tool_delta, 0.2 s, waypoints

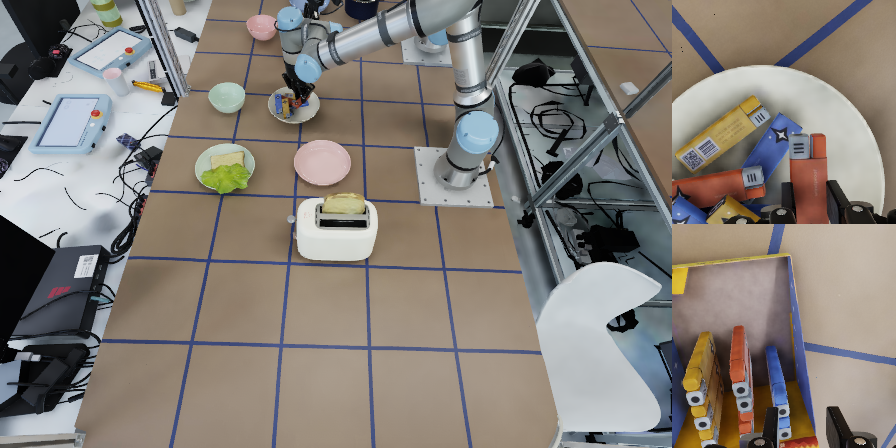R -73 868 1363, -26 94 -22, 27 -15 -95, 33. L -83 926 1053, 7 100 5, 80 -3 -60, 24. Camera 999, 5 87 49, 100 -5 0

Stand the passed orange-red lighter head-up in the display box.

R491522496491497508501 L516490484509511488476
